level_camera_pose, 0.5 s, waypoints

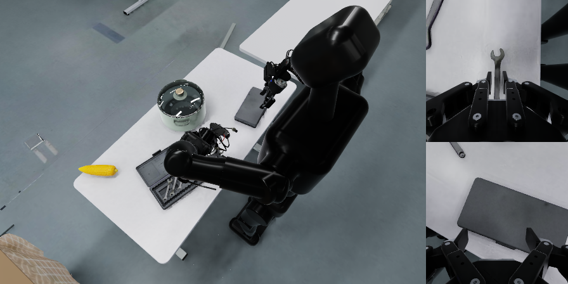R 234 996 820, -40 92 4, 12 1 99, 86. L 2 1044 532, 17 96 22, 80 0 -61, 20. Camera 1113, -1 86 50, 100 1 0
R558749455460592504512501599086 L500761383517596522580500439020

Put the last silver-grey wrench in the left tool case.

R563746462460592505513500599087 L485761375511596526592500460000
